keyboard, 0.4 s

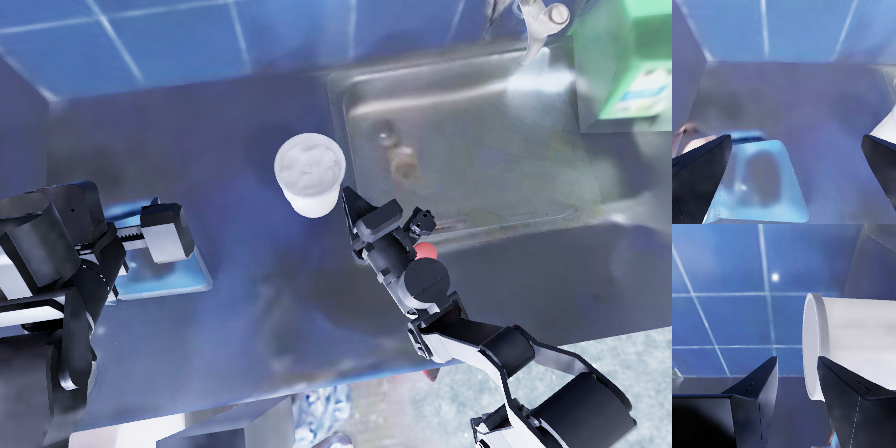R 20 657 244, -53 1 85, 0 100 -1, 26. L -260 521 175, -13 65 75, 99 0 17, 86. Camera 812, 0 96 29, 100 0 0

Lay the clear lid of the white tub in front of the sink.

R> d2 f16 w9 z2
